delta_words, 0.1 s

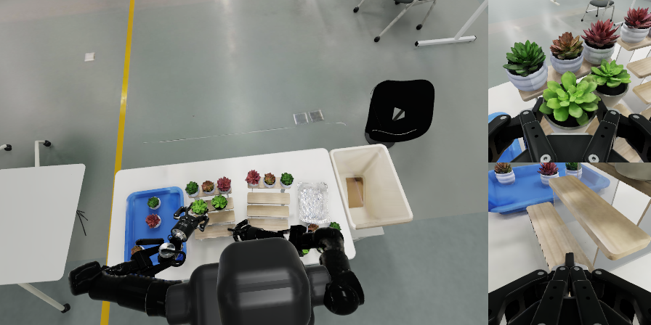R -82 1287 236, -83 49 27, 31 -1 95, 0. L -209 1145 306, 35 50 79, 92 0 -40, 70. Camera 1356, -1 91 41, 100 1 0

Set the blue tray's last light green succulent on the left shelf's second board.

R right 2 down 2 away 1 tipright 1 L right 2 down 7 away 6 tipaway 0 close 13
